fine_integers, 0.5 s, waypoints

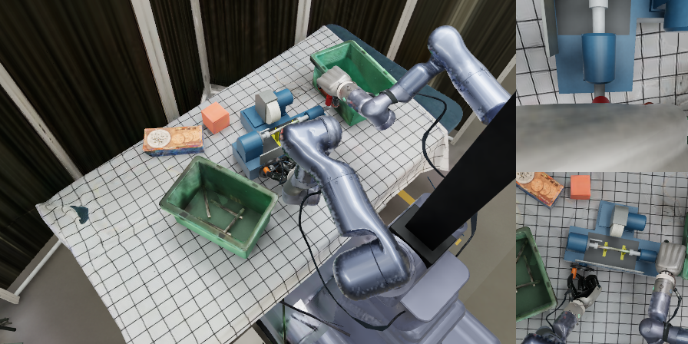R 484 -237 158, 8 -1 -100, 98 -18 8, 36, tips -13 92 121, -28 122 144, -27 72 89, -41 85 76, -54 84 63. L 428 70 80, 75 52 -41, 6 -66 -74, 18, tips 0 100 109, 18 120 135, 22 85 85, 38 88 75, 62 88 84. Camera -26 490 1081, 41 -34 -85, -63 -77 0
48389,-23675,15820,23601,19736,838,3596,-1342,9180,12150,-2843,12188,14426,-2723,7167,8858,-4107,8452,7631,-5429,8393,6275,42848,6997,8014,-21097,3693,-9815,1782,7,10033,10911,1767,11977,13472,2197,8511,8483,3765,8818,7496,6211,8798,8430

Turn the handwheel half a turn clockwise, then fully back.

48388,-23657,15814,23606,19718,855,4271,-1325,9228,12086,-2843,12121,14408,-2723,7167,8858,-4104,8452,7627,-5432,8392,6280,42983,7908,6325,-21124,3643,-9784,0,12,10021,10939,1767,11979,13473,2195,8513,8475,3763,8819,7492,6215,8802,8439
